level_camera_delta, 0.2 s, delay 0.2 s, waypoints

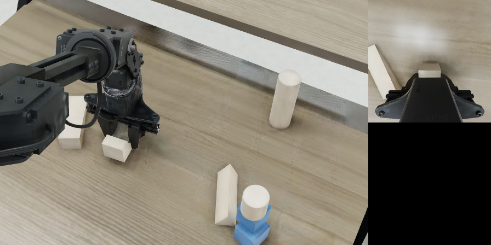R -79 547 409, 0 100 1, 93 0 -37, 30. Camera 573, 0 79 61, 100 0 0

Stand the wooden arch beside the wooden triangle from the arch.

R498512500500500500484
